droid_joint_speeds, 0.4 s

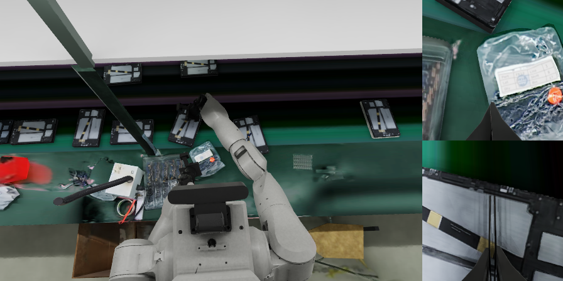R joints -48 0 44 40 19 -21 66, 715 103 36, 0 52 -85, 99 -9 -6, 7. L joints -18 14 -24 -122 54 40 -51, 424 81 61, 64 -10 -76, 13 -96 23, 0. Camera 54 -10 1296, 38 -1 -93, -7 -100 -2

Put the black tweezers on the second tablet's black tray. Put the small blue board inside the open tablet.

[0.00, -0.01, 0.00, 0.01, 0.00, 0.01, 0.00, 0.70, 0.00, 0.01, 0.01, 0.00, -0.01, 0.00, 0.01, 1.00]
